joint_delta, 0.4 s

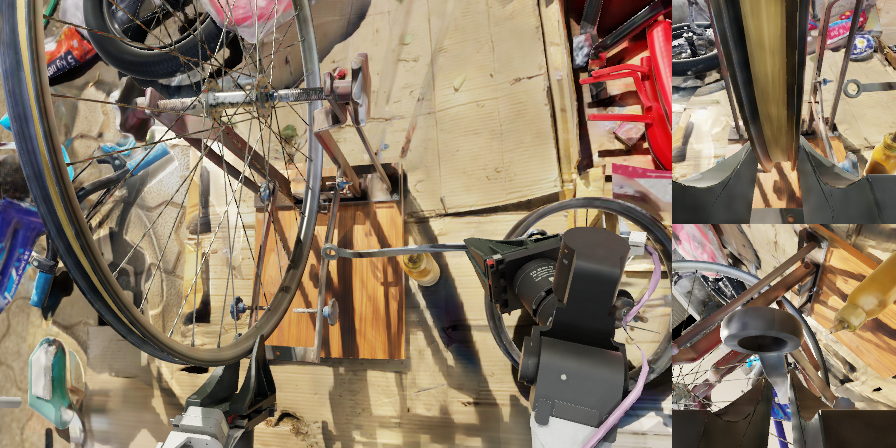R joints -10 95 98 -53 -29 78, 422 -188 264, 64 38 -67, -71 -6 -71, 12. L joints -47 48 39 18 -46 9, 285 105 305, 99 -1 11, -1 -100 -3, 28. Camera 304 -209 958, 20 29 -94, 5 -96 -28

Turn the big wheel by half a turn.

R500500500500500500488 L458508631395457523496
